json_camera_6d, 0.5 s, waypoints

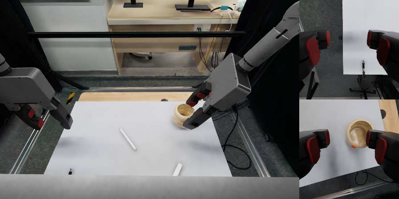R 184 63 655, -33 54 77, 27 -73 63, 106. L -423 110 628, 1 66 75, 100 1 -2, 106. Base. Camera 671, 0 -65 -76
{"right": {"position": [0.184, 0.063, 0.655], "rotation": [-0.905, -0.416, -0.093, 0.272, -0.732, 0.625], "gripper": 0.106}, "left": {"position": [-0.423, 0.110, 0.628], "rotation": [0.023, -0.748, 0.663, 1.000, 0.013, -0.019], "gripper": 0.106}, "base": [0.000, 0.000, 0.000]}

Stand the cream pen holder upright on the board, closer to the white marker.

{"right": {"position": [0.175, 0.073, 0.662], "rotation": [-0.903, -0.417, -0.102, 0.265, -0.727, 0.633], "gripper": 0.060}, "left": {"position": [-0.423, 0.110, 0.628], "rotation": [0.022, -0.748, 0.664, 1.000, 0.013, -0.019], "gripper": 0.106}, "base": [0.000, 0.000, 0.000]}
